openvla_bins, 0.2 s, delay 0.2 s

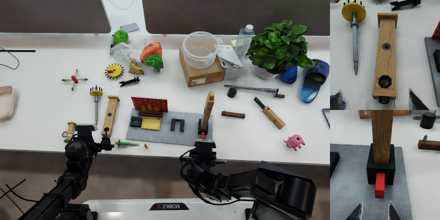R 148 138 849, 12 -63 77, 99 7 -10, 25. L -267 96 851, 6 -53 85, 100 -1 -7, 67. Camera 863, -4 -48 -88

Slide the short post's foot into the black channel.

128 128 128 128 128 128 76 129 124 135 121 129 130 174
